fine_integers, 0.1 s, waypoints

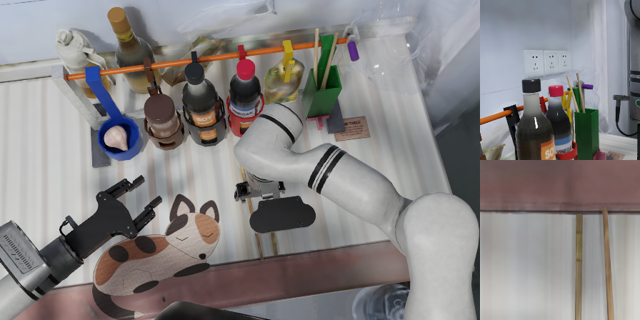R 340 11 70, 1 0 -100, -37 93 0, 59. L 269 194 208, 81 -57 -13, -58 -81 -4, 39. Camera 137 6 892, 31 7 -95, 21 -98 0
34034,1060,6955,-5863,30810,-8,5881,26912,19419,20773,20028,-6837,17765,3934

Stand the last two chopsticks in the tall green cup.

32466,525,4358,-5847,30871,63,5842,26871,19506,20792,19990,-6880,17760,3962
